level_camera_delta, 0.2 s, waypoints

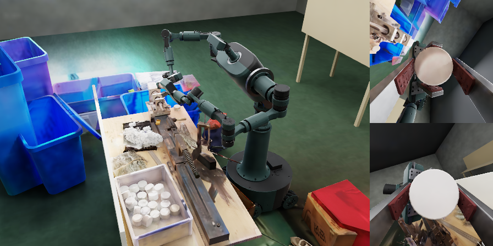R -123 890 1705, -26 -27 -93, -88 47 11, 53. L -121 892 1689, -48 12 87, -49 -86 -15, 48. Camera 1268, 0 56 83, 100 0 0

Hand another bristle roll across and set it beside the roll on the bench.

R500500500500500500482 L500497501500501499489
